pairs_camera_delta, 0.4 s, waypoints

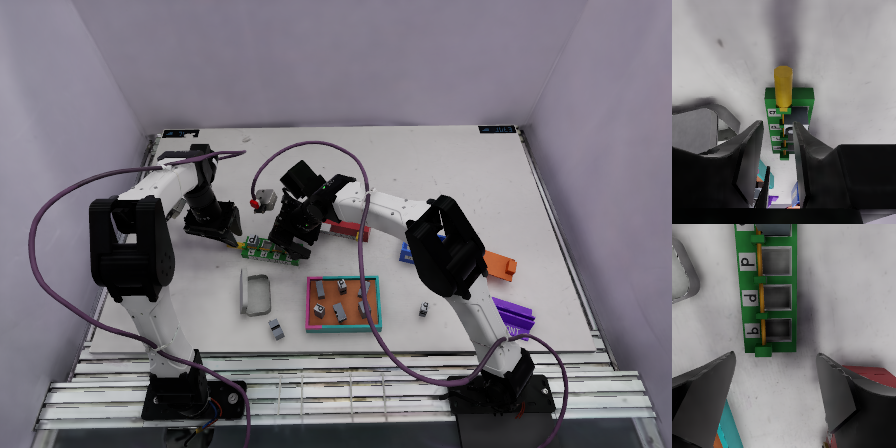R -94 43 970, -54 38 75, 20 -81 55, 73. L -245 32 970, 3 57 82, 18 -81 56, 30. Camera 881, -2 -56 -83

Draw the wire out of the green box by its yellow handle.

R: position x=-4 y=+8 z=+0 rotation rx=-0.4 ry=-1.3 rz=-0.9 grip=+1 | L: position x=-5 y=-1 z=+7 rotation rx=+0.8 ry=-1.4 rz=+0.3 grip=+1
